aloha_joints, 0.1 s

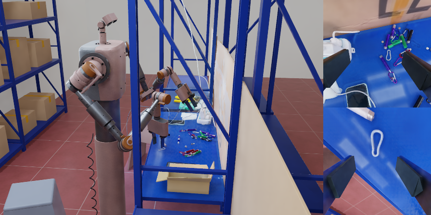R joints 133 -82 -133 -99 40 119 5, 330 -144 47, 4 5 -100, 77 -64 0, 57. L joints -112 -85 140 -120 1 101 -36, 519 192 154, 55 -16 -82, -27 -96 1, 78. Camera 518 -1777 867, -10 93 -34, 99 10 0
[-1.947, -1.487, 2.436, -2.094, 0.009, 1.770, -0.635, 1.00, 2.329, -1.439, -2.315, -1.733, 0.690, 2.085, 0.087, 0.74]

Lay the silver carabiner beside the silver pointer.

[-1.947, -1.487, 2.436, -2.094, 0.009, 1.770, -0.635, 1.00, 2.355, -1.456, -2.295, -1.746, 0.704, 2.132, 0.099, 1.00]
